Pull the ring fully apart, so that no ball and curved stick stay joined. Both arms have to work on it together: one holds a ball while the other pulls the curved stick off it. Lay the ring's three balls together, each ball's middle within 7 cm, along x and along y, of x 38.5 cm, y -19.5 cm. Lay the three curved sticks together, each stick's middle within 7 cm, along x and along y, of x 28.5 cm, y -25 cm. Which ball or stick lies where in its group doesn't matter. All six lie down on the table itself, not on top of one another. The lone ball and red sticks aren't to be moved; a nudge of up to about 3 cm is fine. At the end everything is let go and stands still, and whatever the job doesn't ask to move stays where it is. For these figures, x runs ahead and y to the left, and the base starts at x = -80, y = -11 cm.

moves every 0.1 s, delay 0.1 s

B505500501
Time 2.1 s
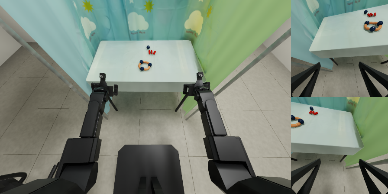C560 R579631350511555583599485497099e582606233 L440630351492552585599516500099e434607233

R500498501 L499498501 B510500500
R500497501 L499498501 B515500500
R500498501 L499498501 B519500500
R500497501 B520500500
R500498501 B520500499
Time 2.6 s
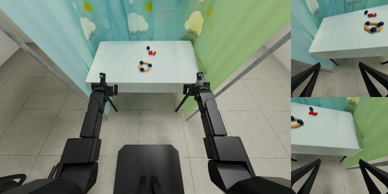C560 R576632351510555583599485498099e580607233 L436631349490552585599516501099e432607231

R500498501 B520500499
B520500500
B520500500
B521500500
B521500500
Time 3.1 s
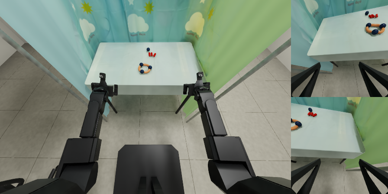C560 R578633350511555583599485497099e582608233 L439632350491552585599516500099e434608232

B521500500
B521500499
B520500499
B520500500
B520500500
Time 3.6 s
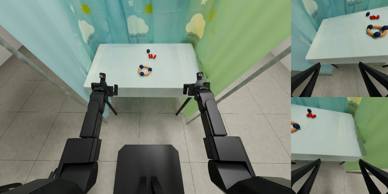C560 R578631347510555583599485498099e581606230 L438630347491552585599516501099e433607229

B520500500
B520499499
B521499499
B521499499
B521499500
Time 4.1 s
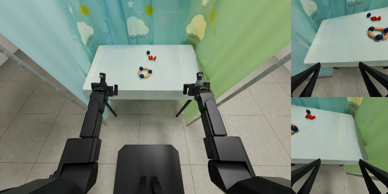C560 R576631350510555583599485498099e580606233 L437630349491552585599516501099e432607231

B521499500
B520499500
B520499499
B520499499
B520499499
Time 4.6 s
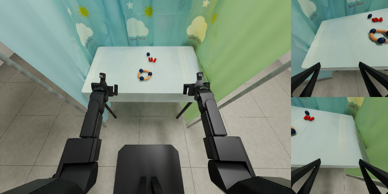C560 R577629353510555583599485498099e581604236 L438628353491552585599516501099e433605234

B520499500
B520499500
B521499499
B521499499
B521499499
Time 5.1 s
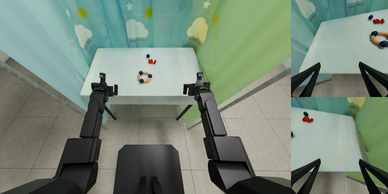C559 R583629349511555583599485497099e586605232 L444629350492552585599516500099e438605232

B521499499
B520499500
B520499500
B520499499
B520499499
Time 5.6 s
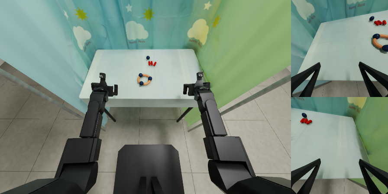C560 R575632351509555583599485500099e581607234 L436631348489552585599516502099e433608230

B520499500
B520499500
B521499499
B521499499
B521499499
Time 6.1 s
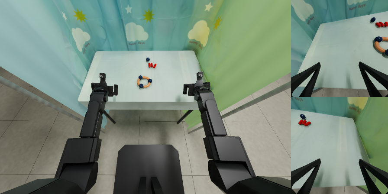C560 R578633351510555583599485498099e583608234 L439632350490552585599516501099e434609232

B521499499
B520499500
B520499500
B520499499
B520499499
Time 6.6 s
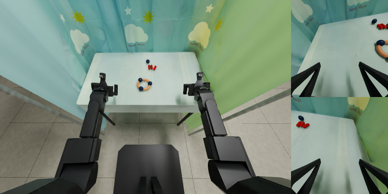C560 R579636352509555583599485499099e584611235 L439636350490552585599516502099e436612232

B520499500
B520499500
B521499499
B521499499
B521499499
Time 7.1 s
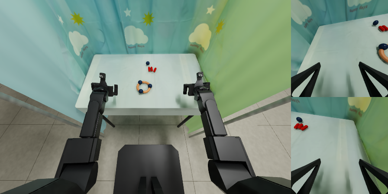C560 R576632352510555583599485498099e580607235 L437632352491552585599516501099e431608234

B521499500
B520499500
B520499499
B520499499
B520499500
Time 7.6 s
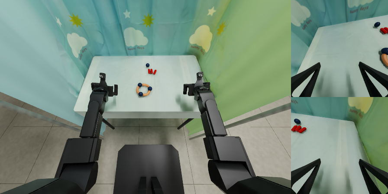C560 R577630350509555583599485499099e582605233 L437629347490552585599516502099e434605229

B520499500
B520499499
B521499499
B521499500
B521499500
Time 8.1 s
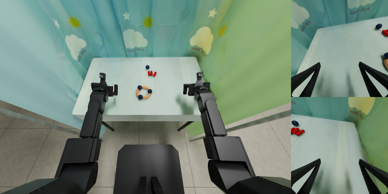C561 R578632351510555583599485498099e583608234 L439632350490552585599516501099e435608232

B521499499
B520499499
B520499499
B520499499
B520499500
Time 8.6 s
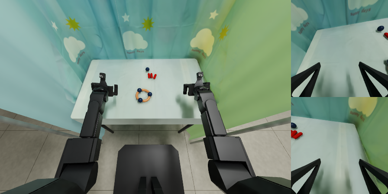C560 R578634354510555583599485498099e582609237 L438633353491552585599516501099e434609235

B520499500
B520499499
B520499500
B521499500
B521499499
